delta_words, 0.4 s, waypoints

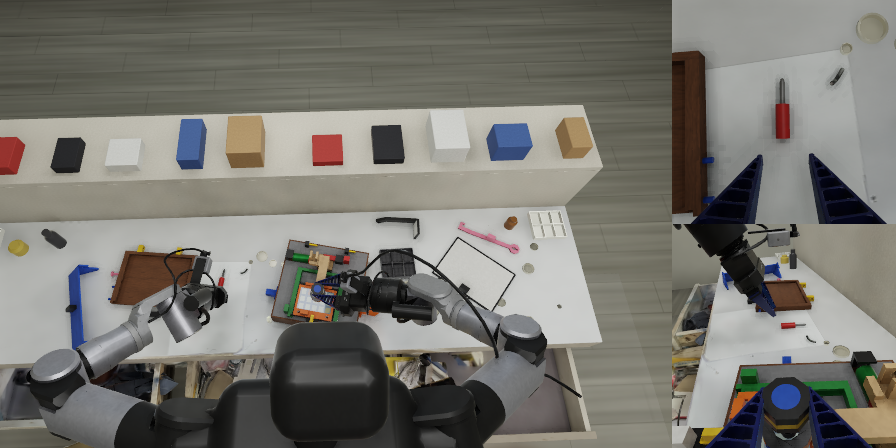R -44 1196 362, -95 25 17, 18 2 98, 33. L -339 1281 386, 6 87 49, 99 0 -12, 39. Camera 1341, 1 91 42, 100 -1 0

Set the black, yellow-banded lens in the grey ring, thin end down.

R down 7 near 1 close 33 L right 0 open 1
